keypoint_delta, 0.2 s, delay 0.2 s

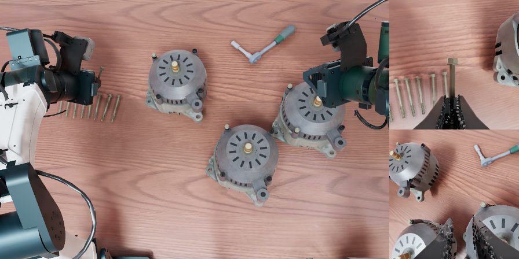R 168 669 351, -53 67 53, 84 35 41, 18. L -271 778 406, 31 83 47, 94 -17 -31, 3. Camera 921, -6 93 35, 100 7 0

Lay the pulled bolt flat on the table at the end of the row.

R478518458533505531539495525 L457518510465516494473512488
